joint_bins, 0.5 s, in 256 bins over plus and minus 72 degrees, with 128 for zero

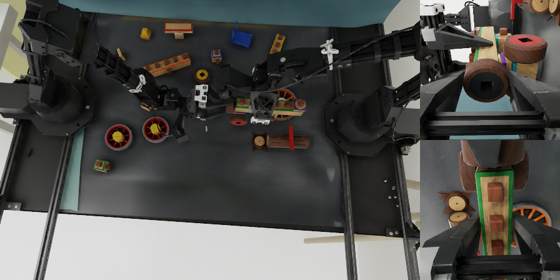R joints 0 0 26 -1 63 0, 1 -131 116, 1 3 -100, 100 0 1, 31. L joints 0 29 39 1 -68 91, -3 -54 114, -2 -100 1, 3 -1 -100, 51. Camera -307 -14 811, 27 1 -96, 7 -100 1

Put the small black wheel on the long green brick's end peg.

128 128 128 128 128 128 0 128 129 124 128 131 128 32
